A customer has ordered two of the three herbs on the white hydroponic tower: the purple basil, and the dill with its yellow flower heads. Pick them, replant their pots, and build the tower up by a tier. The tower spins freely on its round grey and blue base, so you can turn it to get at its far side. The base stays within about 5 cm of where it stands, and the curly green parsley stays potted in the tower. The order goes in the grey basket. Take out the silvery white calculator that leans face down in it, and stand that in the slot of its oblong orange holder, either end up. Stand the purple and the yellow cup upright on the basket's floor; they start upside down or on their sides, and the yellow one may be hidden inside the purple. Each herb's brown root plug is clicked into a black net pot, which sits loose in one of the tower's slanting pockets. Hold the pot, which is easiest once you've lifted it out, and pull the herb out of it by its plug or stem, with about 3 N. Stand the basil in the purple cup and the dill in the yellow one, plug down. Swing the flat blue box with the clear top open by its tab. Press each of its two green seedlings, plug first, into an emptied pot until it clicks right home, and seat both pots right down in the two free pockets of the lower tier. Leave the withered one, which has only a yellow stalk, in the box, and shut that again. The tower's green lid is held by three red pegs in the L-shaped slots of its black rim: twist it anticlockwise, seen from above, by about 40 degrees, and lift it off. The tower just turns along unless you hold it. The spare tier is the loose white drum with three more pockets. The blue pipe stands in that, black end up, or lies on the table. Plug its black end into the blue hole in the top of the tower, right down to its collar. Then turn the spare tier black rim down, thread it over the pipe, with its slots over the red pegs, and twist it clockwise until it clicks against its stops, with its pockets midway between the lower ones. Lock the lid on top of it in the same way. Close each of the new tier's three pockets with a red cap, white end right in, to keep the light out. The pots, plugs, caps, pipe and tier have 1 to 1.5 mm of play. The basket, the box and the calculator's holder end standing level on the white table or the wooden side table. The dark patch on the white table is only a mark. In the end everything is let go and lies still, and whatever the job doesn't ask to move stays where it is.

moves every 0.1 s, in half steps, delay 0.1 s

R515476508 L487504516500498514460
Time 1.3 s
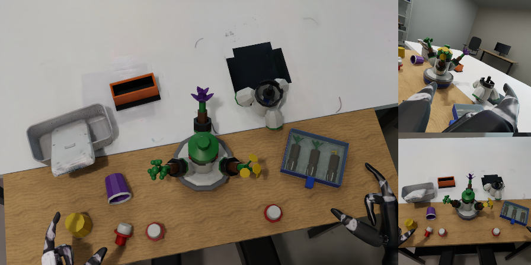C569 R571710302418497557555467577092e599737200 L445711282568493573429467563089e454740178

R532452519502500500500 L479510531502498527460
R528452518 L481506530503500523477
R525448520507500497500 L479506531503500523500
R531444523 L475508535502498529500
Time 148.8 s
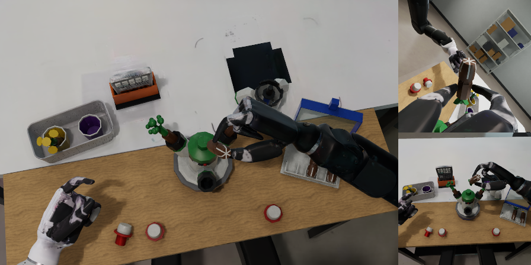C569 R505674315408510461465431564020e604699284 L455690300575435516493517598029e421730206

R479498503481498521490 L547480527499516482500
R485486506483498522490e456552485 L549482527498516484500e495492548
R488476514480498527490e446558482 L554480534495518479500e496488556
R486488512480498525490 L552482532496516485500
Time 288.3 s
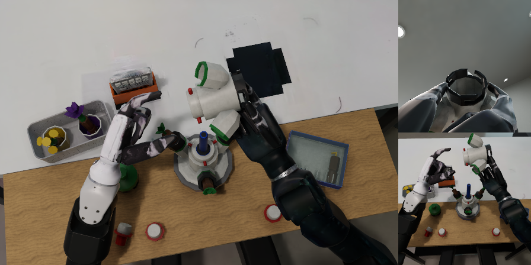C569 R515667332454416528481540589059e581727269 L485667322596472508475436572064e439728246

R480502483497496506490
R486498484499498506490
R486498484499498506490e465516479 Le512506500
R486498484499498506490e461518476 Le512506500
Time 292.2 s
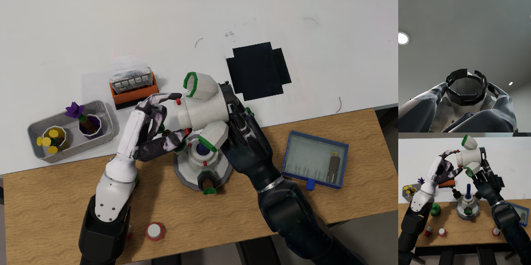C569 R511666328458414528477540589059e572731264 L492667324596472509475438575048e445729248

hold
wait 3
R500500502498500500526
R500500502500500500526
R500502502500500500520
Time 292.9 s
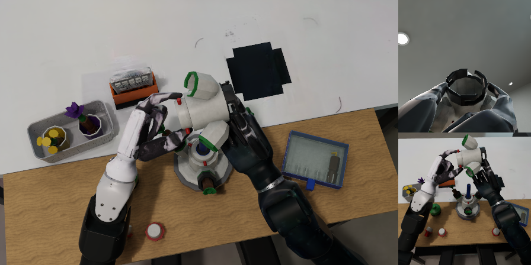C569 R511666328458414528477540589073e572731264 L493668324596473510475439575048e445729248

R500504502498500500505 L498496498
R500504502 L496496497
R499504504 L496496497
L498496498
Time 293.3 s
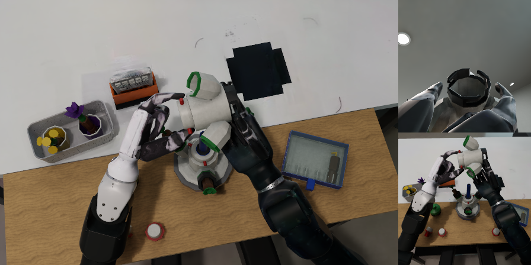C569 R511666328459413527476539589076e573732263 L493668324596473509475439575048e445729248

R513526494498502498500 L498496498
R526550486 L498496498
R545566482499506492500 L498496498
R559570486498510486500 L498496498
R552554489498510486500
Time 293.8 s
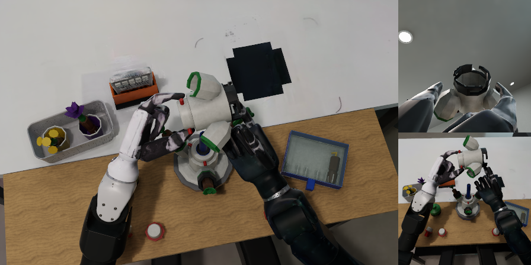C569 R517673324457414527479538590076e579735257 L493668324596473509475439575048e445729248

R558544488501512482500e553514455
R567538486505514479500e561510454
R569538486505516479500
R569540484504516476500 L500500500501502510490
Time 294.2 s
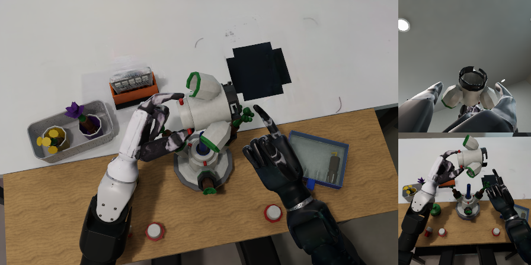C569 R530679320449419527493535593076e591736248 L493667324596473509476439575048e443728249

R573536483504518476500 L502500502499502522490
R573536484504516476500 L504502503498504528490
R571538484504516474500 L506500501498504528490
R575536483504518472500 L506502501498504530490
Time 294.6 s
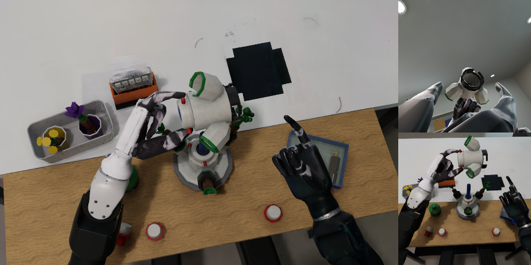C569 R542683317440425529508530595076e603735240 L493668324599488507487437577048e438724250

R571534482504516476500 L506502501498504528490
R574534481504516476500 L504500503498504528490
R576536481504518474500 L504500503498504530490
R573536483504518476500 L504500503498504528490
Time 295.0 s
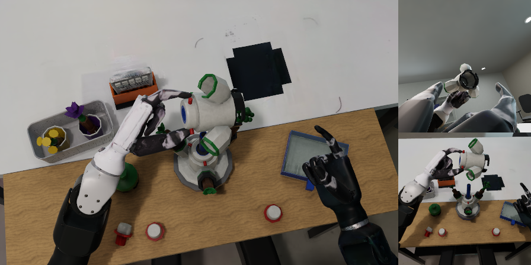C569 R556687313433433531522522595076e614731231 L494668324600506504501437578048e431717253

R571536482504516476500 L503500505498504528490
R573538483504518474500 L503500505498504530490
R573538484502518476500e530480434 L501500504498504528490e457442518
R573540483500518476500e520484430 L501498504498502528490e457438516
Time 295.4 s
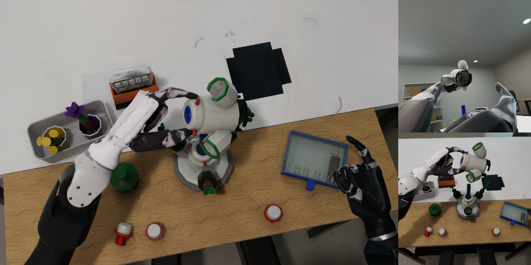C569 R568691309427441534534511593076e622727220 L495668324597524499515440579048e425709257

R571540482499516478500 L499500506498502528490
R563540485499516482500 L499498506498502526490
R548530491500512486500e502494458 L499498504499502518490
R525518496497506493500e490506474 L499500506498502524490
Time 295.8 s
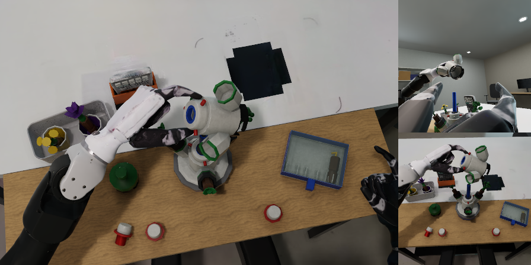C569 R578695307423449539542505590076e624725212 L496668324592538497526444578048e419698260

R512512502 L501504506497504534490e471424518
R504510501 L501498508496504540490e470406524
R504506501 L499494508498504542490
R504506503 L501490508498504540490
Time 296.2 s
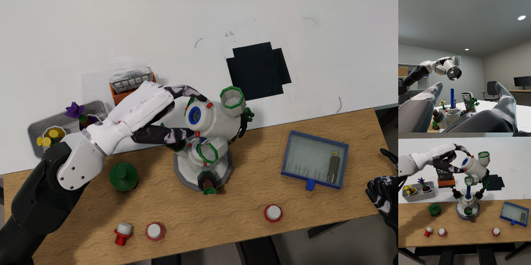C569 R579696307424449540543506590076e622726210 L497670323580560491543455578048e416686264

R504504503e484512496 L503492508498504540490
R504504503e483512493 L502492510498502540490
R504504503 L502490510498504540490e503402521
R502506502 L503490508498504540490e509400520
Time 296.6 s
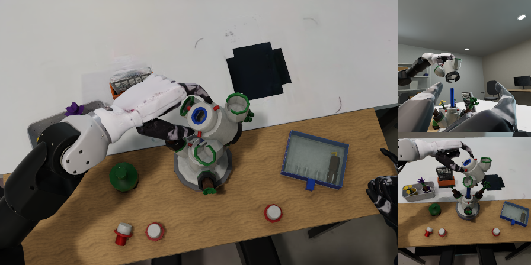C569 R579696307424449540543506590076e621727210 L498671324563576486555468577048e417672268

R504504503 L499488508500504540490
R504504501 L501486508500504540490
R504504503 L504488511500504538490
R504504503 L509492507499504536490
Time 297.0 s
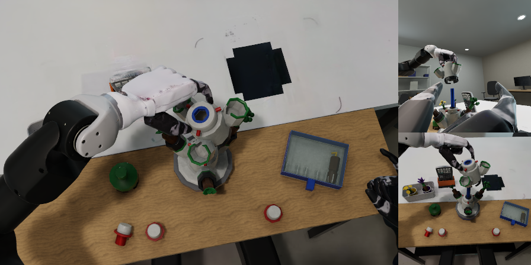C569 R579696307424449540543506590077e621727210 L497670325537591482565488575048e421656271

R504502503 L511498506499506536490
R504504503 L507504505500504524490e527450510
R504504503e490506497 L505506505500500512490e514468502
R504504503e490506497 L499512506499498508490
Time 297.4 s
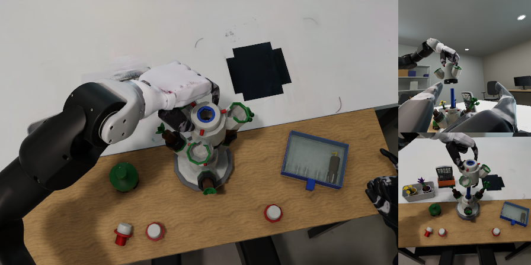C569 R579696307423449540543506590077e620728210 L499671324524595481569498573048e425649274

R504504503 L497514506499498508490
R504504503 L497516506499498506490
R504504503 L497512504
R504504503 L497508504
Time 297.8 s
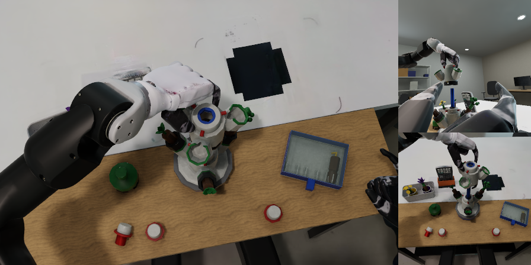C569 R579696307424449540543506590077e619728209 L499673325521596481568500573048e426647274

R504502503 L495506503e500492498
R504502503 L495506503e500492498
L497502504
R504504503 L497496504
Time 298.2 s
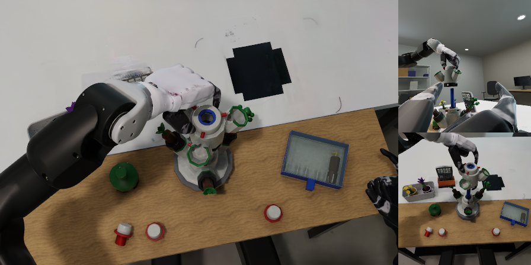C569 R579696307424449540543506590077e619728210 L499674325520596480569501573048e426647274

R502502502 L495496503
R502502500 L495498503
L495498503
L495498503
L495498503
L495498503
L495498503
L495498503
R476516509504494488472 L495500505502498502490
R451530517507488479472 L493500505502496502490
R451528519507486481487 L495500505
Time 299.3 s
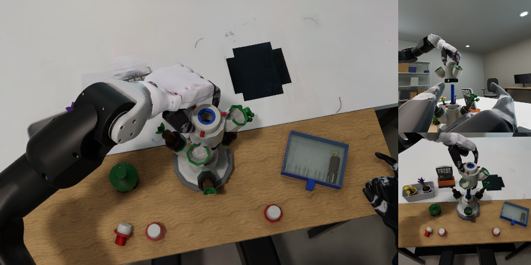C569 R575700308418456537540502591051e619729211 L499674325520596481568501573048e426647274

R450522521509486481500 L495506505502496500490
R444526524509484477500 L495514503
R448522523507486481500 L496518501e495494495
R448520523509488479500 L496522501e495494495
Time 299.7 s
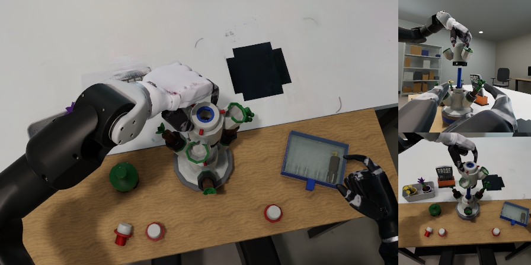C569 R564707311409468526530492595051e618730219 L498676326520596482567500575048e426646273

R442526522510484475500 L494522501
R448522521507486481500 L500514500
R448518523509486481500e481508550 L500518500
R442524524509484477500e478508553 L498524500
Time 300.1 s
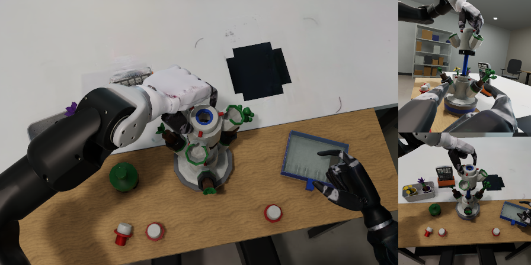C569 R555712314404480517521484597051e617731226 L498678326520596483567500575048e425647273

R446522522507486481500 L498522500
R446522524509486481500 L498528500e496500497
R440526525509484477500 L500532500e496500497
R446520522507486481500 L498528498
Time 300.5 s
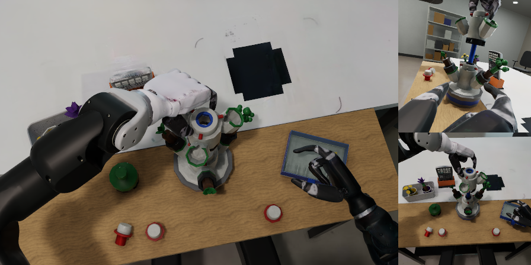C569 R544721318400497506507478597051e613731236 L498684326520596482566500575048e425648273

R446514524509486481500 L498528498
R440524525509484477500 L498538500
R444522522509486479500 L498538500
R444516524509486481500 L498540498
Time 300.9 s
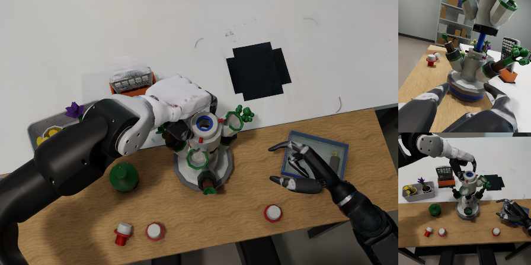C569 R535726321401510498496474596051e610730244 L498688327520596483566500575048e424649273

R446518522509486481500 L500538498e498508500
R448516521507486483500 L500534498e498502500
R463504517506492489500 L499524496
R480494511505496495500 L503520496
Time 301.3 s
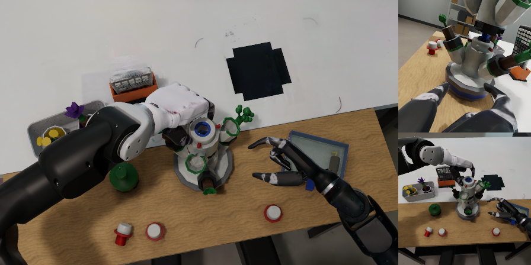C569 R526730324403522491485471595051e606729252 L497694326520596482566500575048e424652273

R491494505 L502524498
R497498504 L502530498
L500530498
L503520496e502496500
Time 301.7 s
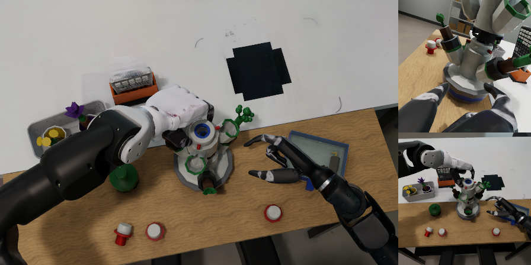C569 R526730324403522491485471594051e606729253 L497697327520596483566500575048e424652273

L503518496e504492501
L502516498
L502512498
L502516498
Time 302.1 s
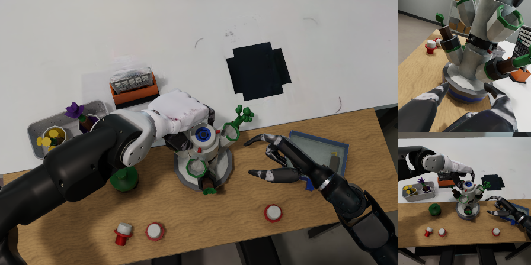C569 R526730325403522491485471594051e606729254 L498700326520596482566500575048e424653273

L500520498
L500520498
L500514498e504494501
L500510498e504490501
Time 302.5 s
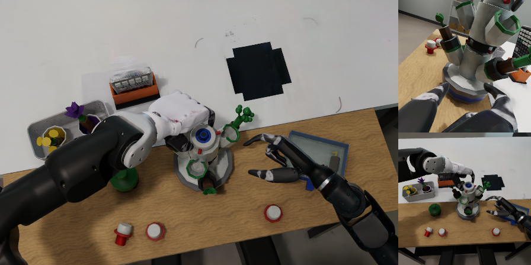C569 R526730325403523491484471594051e606729254 L498702326521596482566499575048e424653273

hold
hold
hold
hold
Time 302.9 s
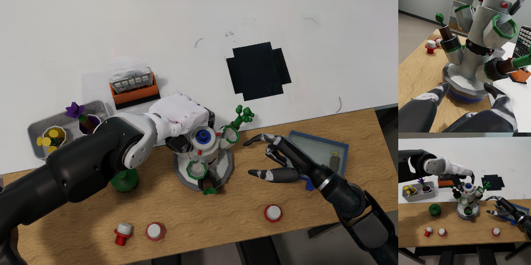C569 R526730325403523491484471594051e605729254 L498702326520596482567500575048e424652273

R489500494
R477502491 L500500500
R471500488
R471498490
R475498492
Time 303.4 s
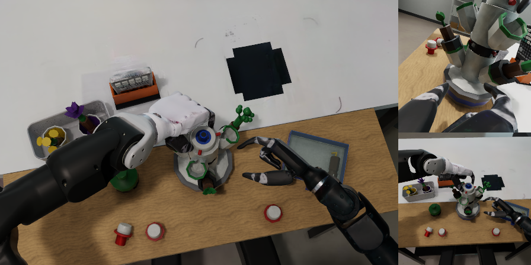C569 R521731323403524490483471594051e603730254 L498702326520596482567500575048e424652273

R477498495 Le504480499
R482498499 Le504476499
R487496504
R490496513 L500498502502504500490
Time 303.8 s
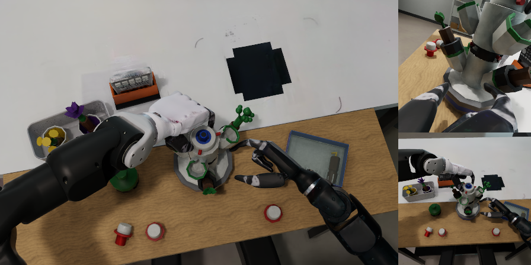C569 R518731322403523490483471594051e601731254 L498702326520596482567500574048e425650273

R493496519 L500500500502508500490
R493496521 L500500500500512500490
R493496519 L500500500500512500490
R491496519 L498502502500512500490
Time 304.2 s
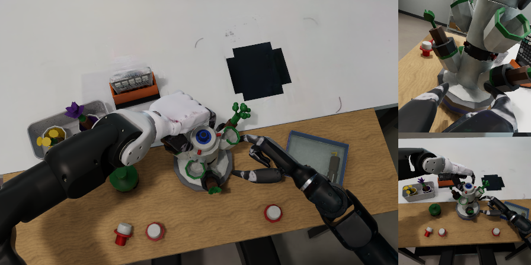C569 R517731326403523491484471594051e599730257 L498702326518596481573500569048e425649273

R489494519 L500502502500512500490
R489494517 L500502500498510500490e506496503
R488494514 L500502500500508500490
R490494511 L500500502500506500490
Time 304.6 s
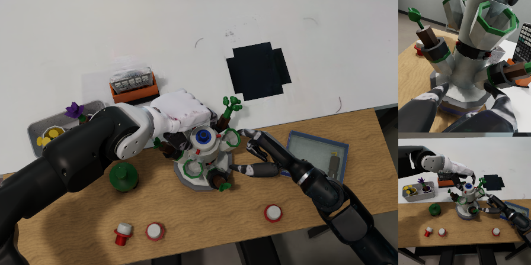C569 R515731329403523491484471595051e597730259 L498702326517596480577500564048e426649274

R490494511 L500500500500508500490
R488494510 L500500500500510500490
R489494508 L500502500500508500490
R493496505
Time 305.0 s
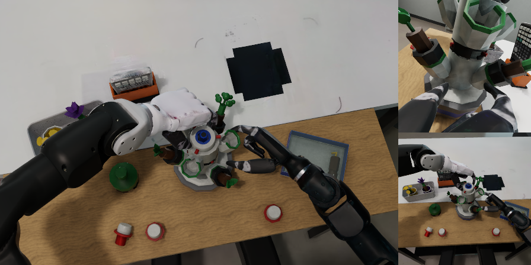C569 R514731330403523491484471594051e596729260 L498702327516596479580499560048e426649274

R496496501
R496494501
R494494501
R494494501
R494494501
R494494501
R494494501
R494494501
R494494501
R494494501
R494494501
R494494501
R514492498 L500500502
R537488497
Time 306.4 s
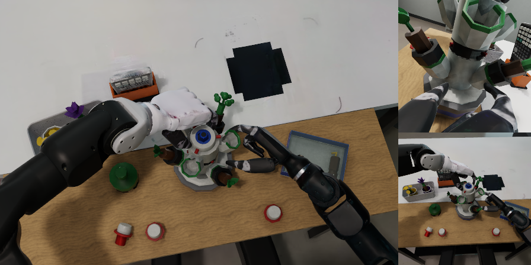C569 R515731330403523490484471594051e597729259 L498702327516596479581499559048e427650274

R558480488501506504500 L500500500500500500522
R577478485501514504500 L500498502500498500522
R555492484500510502500 L500498502500498500518
R555492482498512502500 L495482505500498500505
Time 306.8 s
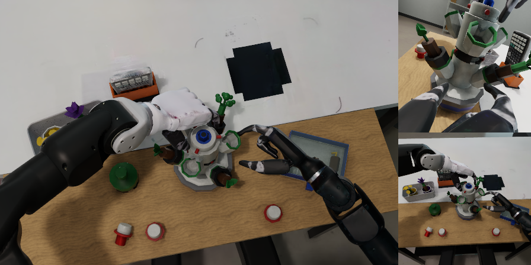C569 R524726328402521495488469594051e603729255 L498702326516596479581500559061e427649274

R562478479499516506500 L493462509
R567472473501518506500 L492450513500496498500
R569480472499518506500 L486452512501492494500
R569478470499518506500 L481460507501488492500
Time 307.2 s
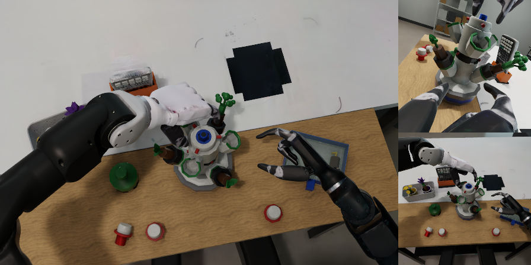C569 R535719324401515506501467595051e610729246 L497695327518596478580499560061e426646273

R571476470499520506500 L477466507499486494500
R571476470499520506500 L471480502499482490481e467508479
R569476468499518506500 L468494497498478488481e457518474
R567476469499518506500 L462506494496476485490
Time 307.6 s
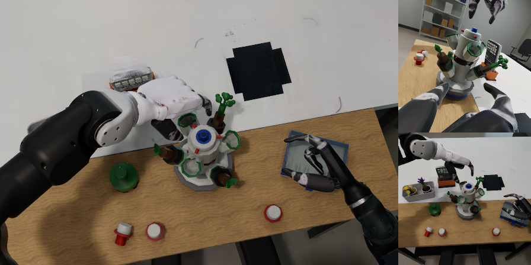C569 R546713320402510517513467593051e616729237 L494690327525595481575494566046e422646270

R569476470499520506500 L461518492494474485500
R569476468499520506500 L461520492496472485500
R567476467499518506500 L461520490496474485500
R565476469499518506500 L459522490494474485500
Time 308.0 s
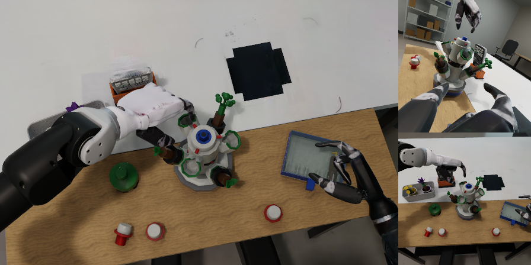C569 R559706315405505530526466590051e621727227 L488693326536592483563489577046e414650265

R565474469499520506500 L459524492494472483500
R565474469499518506500 L459526492494472485500
R563476469497518506500e534468444 L459528490494474485500
R565476469497520504500e536462447 L459528488494474485500
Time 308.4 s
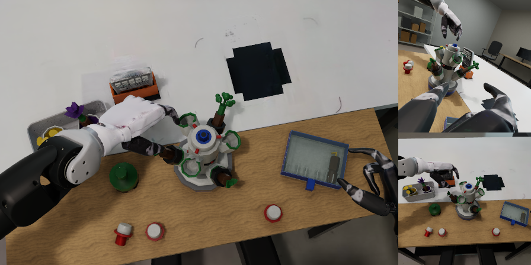C569 R571700311409499542540468586051e625724218 L482696324549587488548485586046e408654259

R563474469500518502500 L459530488494474485500e472508468
R539488480498510502500 L451538487494470483500e471508463
R514502490 L443544486492464483500
R503504494 L442550483491462480500
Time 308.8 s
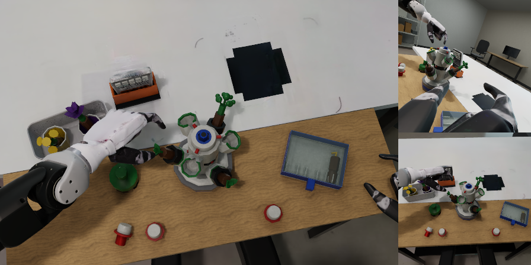C569 R579696307413498549547468582051e629720211 L474701322563578498526481595046e402659252

Re518480499 L440558481491462480500
Re522478501 L442560479491462480500
L442562479491462478500e479522465
L443566477489464478500e482520469
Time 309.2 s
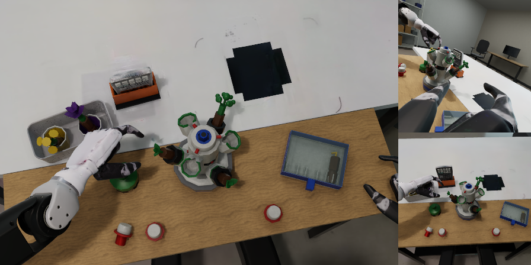C569 R579696307413498549547468583051e631718211 L465709320574567512499482598046e397665245

L443568477488466482500
L442570479491464480500
Re514484502 L447572478491464480500
Re516484504 L462556480492476489500
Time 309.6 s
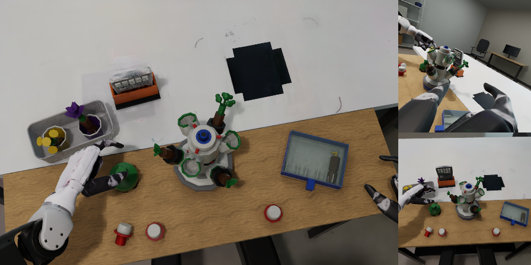C569 R579697307413498549547469582051e632717211 L457720317578558526477488597046e395670240

L472548484491480491500e497516492
L471542488494480489500e499516494
L473544488495482491500
L479538491495486493500
